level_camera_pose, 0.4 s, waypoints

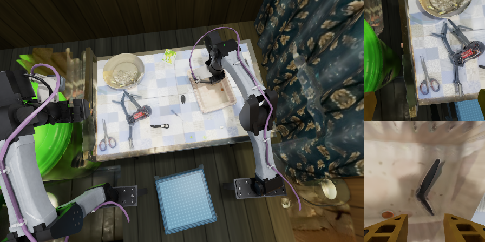R 126 799 473, -7 99 15, -36 -16 92, 29. L -362 562 227, -3 88 48, 100 2 4, 93. Camera 876, -1 95 31, 100 1 0
R531700368493599515464484592029 L410640307497588548600502504093

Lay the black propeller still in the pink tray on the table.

R533704371495599515461484591029
